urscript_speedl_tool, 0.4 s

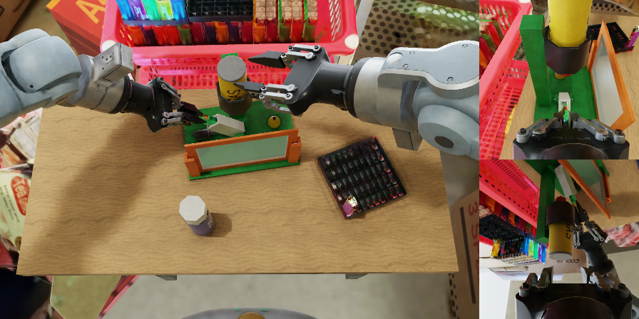R -13 564 334, -75 50 43, -50 0 -87, 43. L -101 754 352, 64 76 9, 14 1 -99, 9. Camera 1364, -4 94 34, 100 4 0

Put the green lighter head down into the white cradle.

speedl(in_tool([0.000, 0.000, 0.000, 0.00, 0.00, 0.00]), a=5) # right
rq_move(147) # right
speedl(in_tool([0.001, 0.000, 0.022, 0.00, 0.00, 0.00]), a=5) # left
rq_move(255) # left
